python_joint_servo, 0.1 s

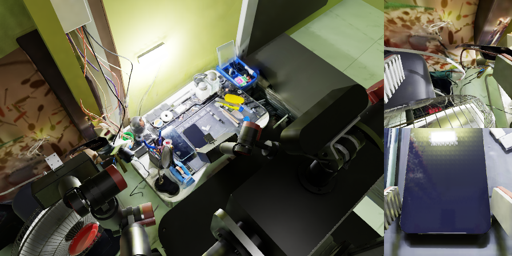R joints 113 -102 -128 -91 -20 88 40, 384 -88 20, 60 -3 -80, -5 -100 0, 70. L joints -131 -102 110 -141 23 137 -1, 458 380 346, 74 3 -67, 2 -100 -3, 70. Camera -14 318 1073, 40 -34 -85, -64 -77 0
right.servo_j([1.965, -1.783, -2.236, -1.589, -0.346, 1.539, 0.690])
right.gripper.move(0.070)
left.servo_j([-2.292, -1.787, 1.917, -2.457, 0.406, 2.394, -0.011])
left.gripper.move(0.070)

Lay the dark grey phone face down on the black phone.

right.servo_j([1.962, -1.777, -2.236, -1.583, -0.345, 1.531, 0.696])
